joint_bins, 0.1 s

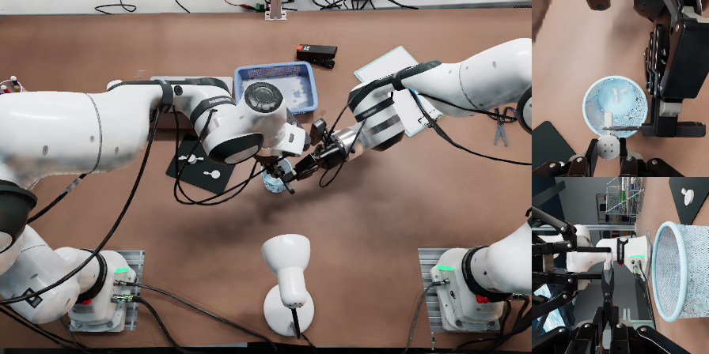R joints 4 38 32 -128 84 108 -71, 246 -15 156, -49 87 0, -1 0 -100, 14. L joints -40 11 -19 -123 5 134 -6, 280 40 166, 0 -1 -100, -84 -54 0, 27. Camera -46 29 1028, 32 2 -95, -1 -100 -2

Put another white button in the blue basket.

128 129 128 129 128 128 128 25 128 129 128 129 128 128 128 1
